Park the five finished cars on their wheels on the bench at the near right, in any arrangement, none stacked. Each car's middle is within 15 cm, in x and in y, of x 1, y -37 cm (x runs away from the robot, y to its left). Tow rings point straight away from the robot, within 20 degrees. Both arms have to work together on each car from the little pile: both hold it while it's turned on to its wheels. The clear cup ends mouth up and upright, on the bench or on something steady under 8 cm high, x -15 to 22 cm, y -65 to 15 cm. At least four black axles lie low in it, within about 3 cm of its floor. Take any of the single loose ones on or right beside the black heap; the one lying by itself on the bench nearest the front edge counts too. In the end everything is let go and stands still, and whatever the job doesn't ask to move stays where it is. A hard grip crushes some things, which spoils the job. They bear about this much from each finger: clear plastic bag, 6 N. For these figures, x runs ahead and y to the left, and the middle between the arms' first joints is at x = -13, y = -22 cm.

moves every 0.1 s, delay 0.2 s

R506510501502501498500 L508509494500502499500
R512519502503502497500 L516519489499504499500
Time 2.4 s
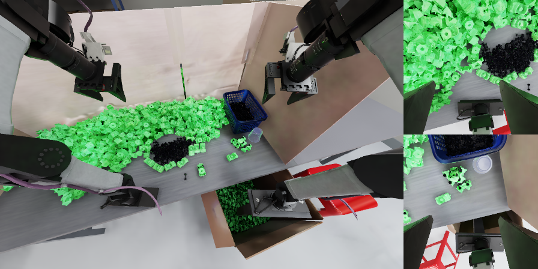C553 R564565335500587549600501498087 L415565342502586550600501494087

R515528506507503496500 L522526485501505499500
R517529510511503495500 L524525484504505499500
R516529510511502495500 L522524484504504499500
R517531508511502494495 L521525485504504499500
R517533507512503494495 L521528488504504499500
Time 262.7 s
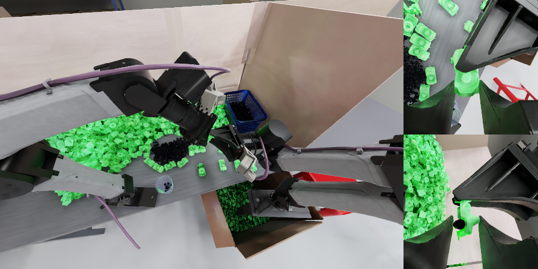C553 R502581306402488484511401506033 L500583304551582527563486424031

R498498509511504502500 L497492507512501501490
R498498509509504502500 L497492505510501501490
R497498509508503502500 L497493505509501500490
R498498509504503501500 L498495506504499500490
R499498509500502499500 L498497508500497500490
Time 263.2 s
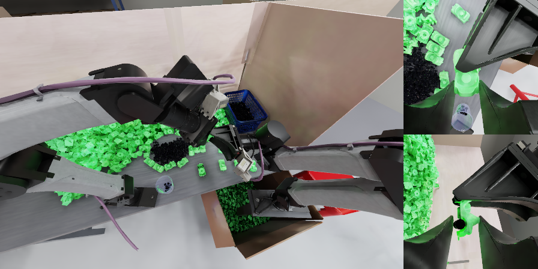C553 R501580307402487485514401491033 L500582306549579537561499421031

R499498508 L498497508
R499497508 L499496506
R499497508 L499496506
R499497509 L499496506
R499497508 L499496506
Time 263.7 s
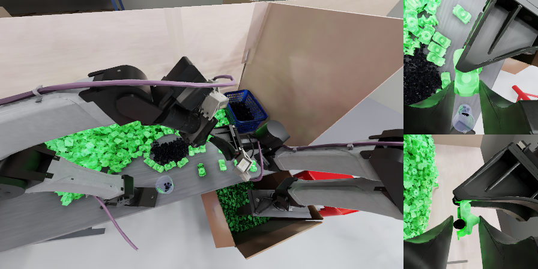C553 R501580307402488485514401491033 L500582306549579537561500421031

R499497508 L499496506
R499497508 L499496506
R499497508 L500496506
R500497508 L500496506
R500498507 L500497505
R499498506 L500497505
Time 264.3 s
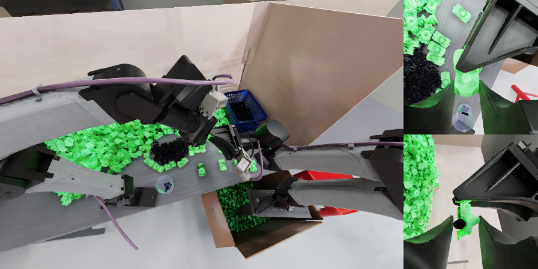C553 R501580307402488485513401492033 L499582306549579537561499421031

R499498506 L500497505
R499498506 L500497505
R499498506 L500497505
R499498506 L500497505
R500499506 L500498504
R500499504 L501499504
R500500504 L501499503
R500500504 L501499503
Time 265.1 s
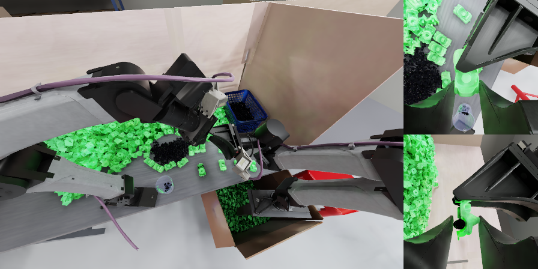C553 R501579308402488485514401492033 L499582306549579537561499421031

R500500504 L501499503
R500500504 L501499503
R500500504 L501499503
R500500504 L501499503
R500500503 L501500502
R500501502
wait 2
R500501501500500500528
R500501501500500500528
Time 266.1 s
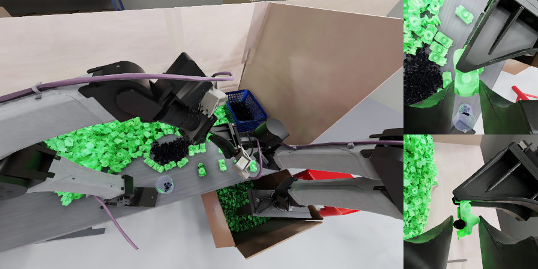C553 R501579309402488486514401491033 L499581307549579538562499422031

R500500500500500500518
R500498499 L500501498
R500497498 L500501498
R501497498 L500502498
R501497498 L500501498
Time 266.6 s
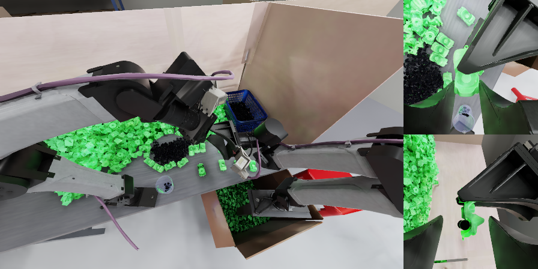C553 R501580309402488486513401491060 L499581308548578539564500423031

R501496498 L500502498
R513498499499500501500 L500500494500504500490
R526500501498501501500 L500499491502505500490
R529489504494504502500 L500499491502505500490
R524481504488505502500 L499499493501505500490
R518475504488506503500 L499500492501505500490
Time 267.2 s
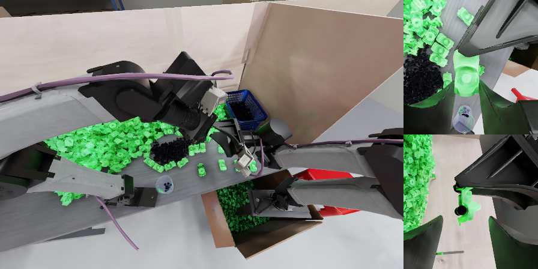C553 R505579312401487491514402488060 L499581308549578540564500423031

R517472508485508503500 L499500492501505500490
R516467513482511504500 L498500492501505500490
R518459515481513505500 L497500492501505501490
R519458515480514505500 L497501492500505501490
R519460516479514504500 L498501492500504501490
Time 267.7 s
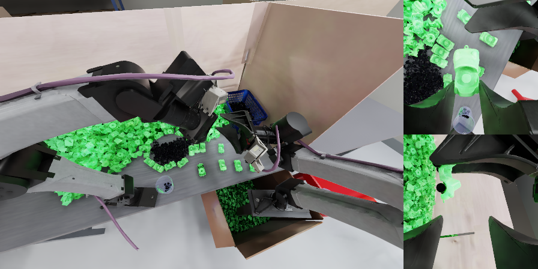C553 R513571316401488506512401510060 L500580308549577540563500423031

R519460516480514504500 L498501492500504501490
R519460516480515504500 L496501494500504501490
R519461515480515504500 L494501496500503501490
R517465517480514503500 L487505497499500502490
R516469519480514503500 L482509496497498503490
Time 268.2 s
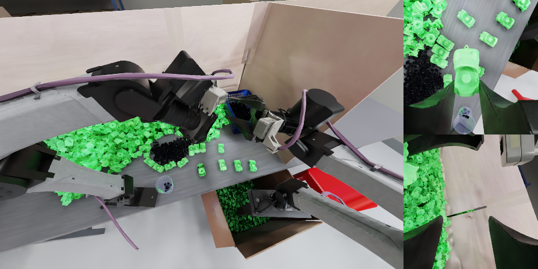C553 R520562322403495525514408536060 L500580308549577540563500423031

R516469518481514503500 L495517500496490502490
R516471518480514503500 L511526503495484502490
R512476513486511503500 L515527502495485502490
R511475510489509504500 L520533503495486504490
R511477509488509503500 L524531504496486503490
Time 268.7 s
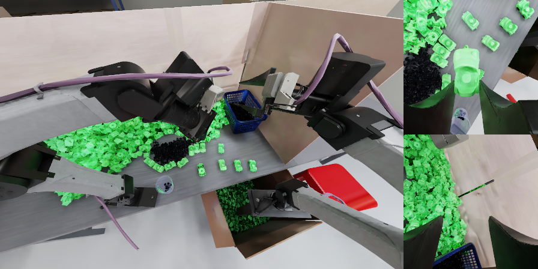C553 R526552329409506542521421557060 L500582311545577544572498430031

R512475510487509503500 L528533506497484503490
R508478507491507503500 L521524503498488502490
R508479505492507503500 L522521503499488500490
R508482504489507503500 L526520505500487499490
R509478505488508503500 L532526507499486500490
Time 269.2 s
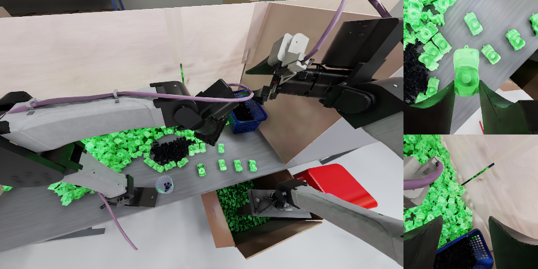C553 R530547334414515549527432568060 L509595315533581548584498446031

R507478504491506503500 L524526503499489502490
R506480504492506503500 L524526503500488501490
R507481504490506502500 L527525504501487500490
R508480504489507502500 L531528506501486500490
R506481504492506502500 L523527504501488501490
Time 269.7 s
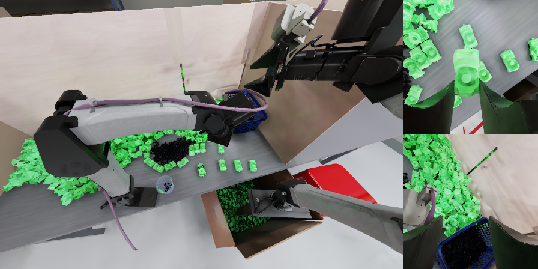C553 R533542336419526553533445577060 L520604320523581554593497464031

R505482503493506502500 L522527504501489501490
R505483502492506502500 L525526504502488501490
R506482502491506502500 L529530505502487501490
R505485502494505502500 L520528501502491502490
R503487501495504502500 L518530501502491503490
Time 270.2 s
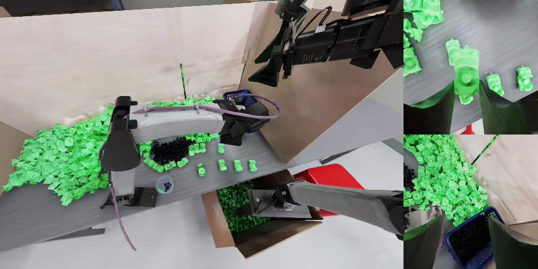C553 R536538338423534554537455581060 L531612325515580558598496479031

R502488499495503502500 L521530503502490503490
R502488500496503502500 L524533504503490503490
R501489500497502503500 L516530499502493503490
R500492499499502503500 L508529496501496504490
R499493498500501503500 L504524495500498504490
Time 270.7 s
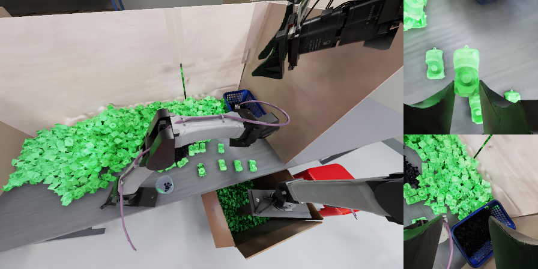C553 R537536339426539554539461583060 L540623329506579561600498493031

R499494497 L503524494500499504490
R499494497 L501526493499500505490
R499493497 L500525493499501505490
R498493497 L500521493500501504490
R498493497 L500519493500501503490
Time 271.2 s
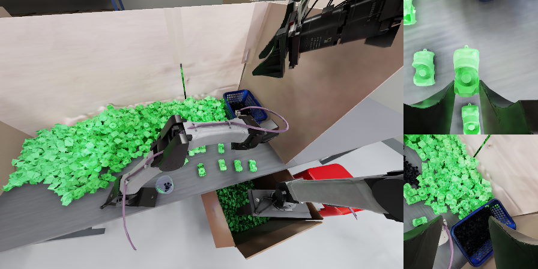C553 R537535339426540554540462583060 L542630330502579562600499498031

R498494497 L498519493500502504490
R498493497 L495523492499502505490
R498494497 L492526492498502507490
R498493497 L490525491498502508490
R498494497 L491523491498502507490
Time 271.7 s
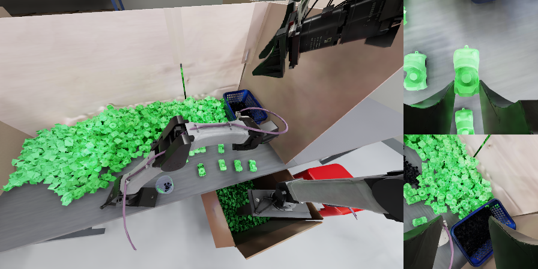C553 R537535339426540554540462583060 L544632331504578562600496499031

R498494497 L491521492498502507490
R498494497 L491520492498502507490
R498494497 L491519492498502507490
R498493497 L491519492498502507490
R499494497 L492519491498502507490
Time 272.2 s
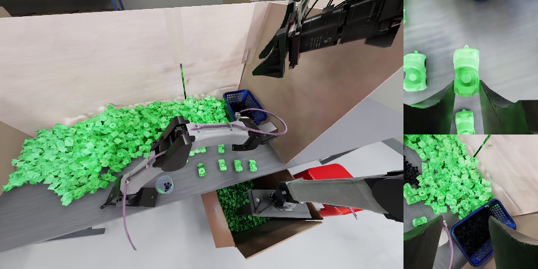C553 R537535339426540554540462583060 L544633331504578562600496499031

R499494497 L492519491498502507490
R499494497 L492519491498502507490
R499494497 L492519492498502507490
R499494497 L492518492498502507490
R499494497 L493516493498502506490
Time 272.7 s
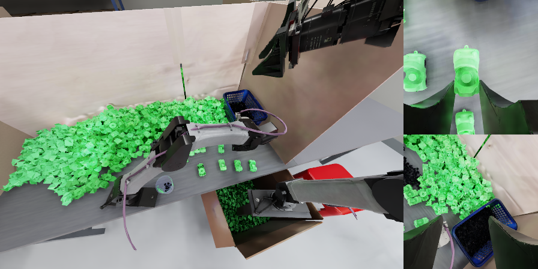C553 R537535339426539554541463583060 L544633331503578562600497499031

R499495497 L494512493499502505490
R499495497 L494511493499502504490
R499496497 L494511493499502504490
R499497497 L494510493499502504490
R499497497 L495508494499502504490
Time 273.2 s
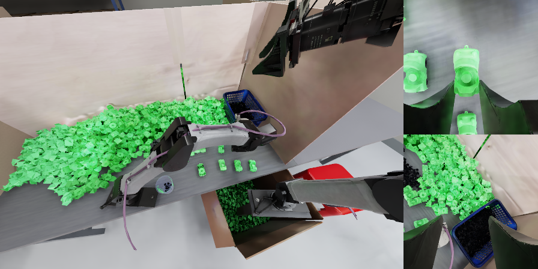C553 R537535339426539555542463583060 L543635331502579562600499499031

R499497497 L496507494499502504490
R499497497 L496507494499502503490
R499497498 L496507494499502503490
R500497498 L496507494499502504490
R500498499 L496507494499502504490
L496507494499502503490
L497507494499502503490
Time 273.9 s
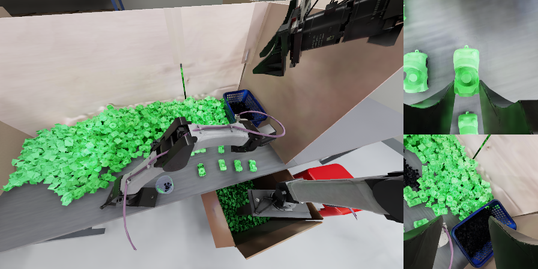C553 R537534339425538555542463583060 L542636331501579562600499499031

L496507494499502503490
L497507494499502503490
L496507494499502503490
L496507494499502503490
L496507494499502503490
L496511493499502505490
L496514492499502506490
L496518492499502507490
L498520492499502507490
L500517492500502506490
L502512493500502505490
L503507494501501503490
L503507495
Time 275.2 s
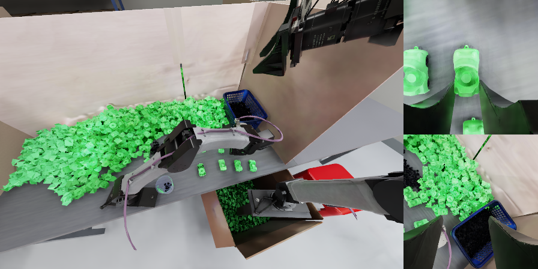C553 R537534339425538555542463583060 L541642329496580560600506499031

L501507495500501502525
L501507495499501502525
L501507494499501502522
L501508494
L501508494
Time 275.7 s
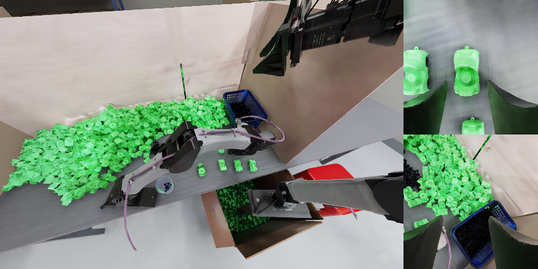C553 R537534339425538555542463583060 L541641330495579561600508499055

L501508494
L501508494
L501508494
L501508494
L504496492499502501500
L506484491500503500500
L508471492500503498500
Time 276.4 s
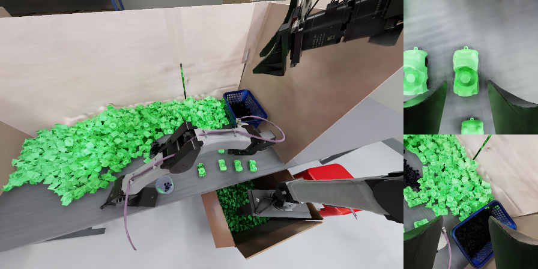C553 R537534339425538555542463583060 L541641330495579561600508498055

L508460495500502496500
L506450495501500494500
L503445493501499493500
L500450480501499493500
L499455473501499492500
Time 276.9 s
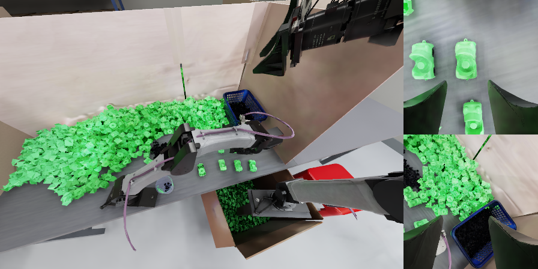C553 R537534339425538555542463583060 L542632326494579561599510497055

L496458470501499492500
L494460476501499492500
L493459478501498493500
L492459476501498493500
L495463480501498493500
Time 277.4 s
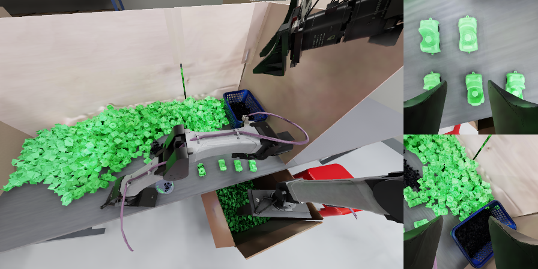C553 R537534339425538555542463583060 L541624316496580560600508496055

L497466485502499493500
L497470493502499494500
L496473498502498494500
L496473501502499495500
L496473501502499495500
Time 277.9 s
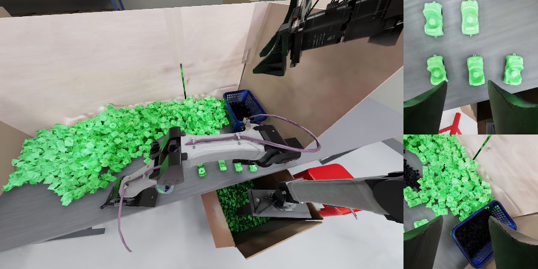C553 R537534339425538555542463583060 L540621309497580560600506497055

L496473501502500495500
L497473501502500495500
L496474501502500495500
L496474501502500495500
L496474501502500495500
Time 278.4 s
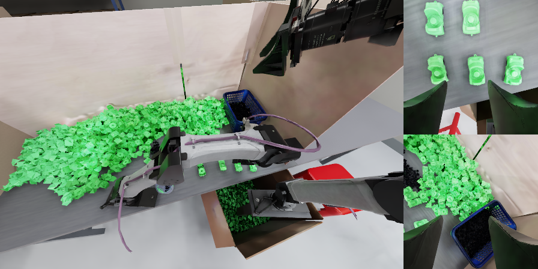C553 R537534339425538555542463583060 L540620309497580560600506497055

L497474501502500495500
L497474501502500495500
L497475501502500495500
L497474501502500495500
L497475501502500495500
L497474501502500495500
L497474501502500495500
L497474501502500495500
L497474501502500495500
L497474501502500495500
L498477501502500495500
L499483501501500497500
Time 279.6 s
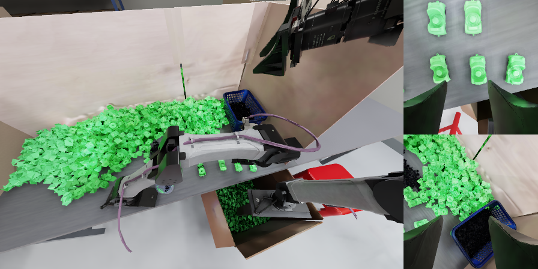C553 R537534339425538555542463583060 L539619309497580560600506497055

L500493501
hold
L502499501
L502499501
L502499501
L502499501
L502499501
L502499501
L502499501
L502499501
hold
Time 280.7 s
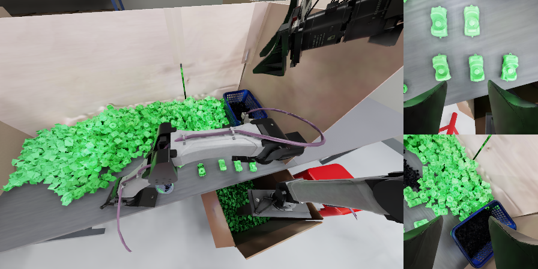C553 R537534339425538555542463583060 L539614309500579561600502497055

hold
L500502501
L500503501
L500503501
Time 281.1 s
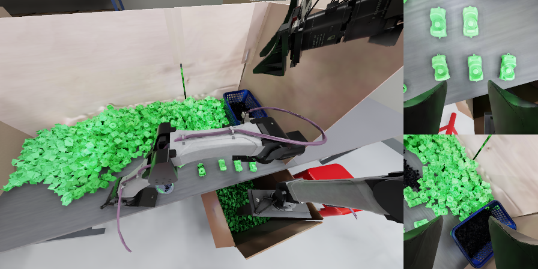C553 R537534339425538555542463583060 L539613309501579561600501497055

done
